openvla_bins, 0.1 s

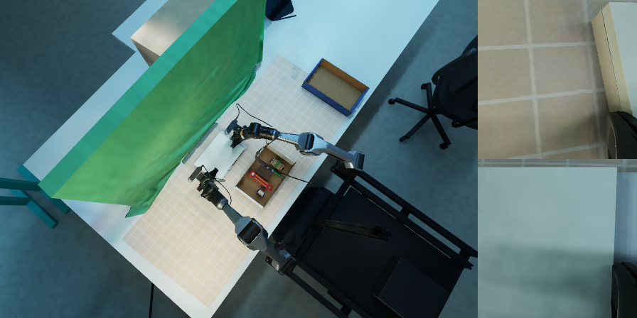R -35 -111 1235, -50 10 86, 49 -79 38, 0. L -175 84 1199, -22 -27 94, 67 -74 -5, 0. Camera 1218, 0 -21 -98

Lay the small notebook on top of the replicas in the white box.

128 128 128 128 128 128 0 128 128 128 128 128 128 0
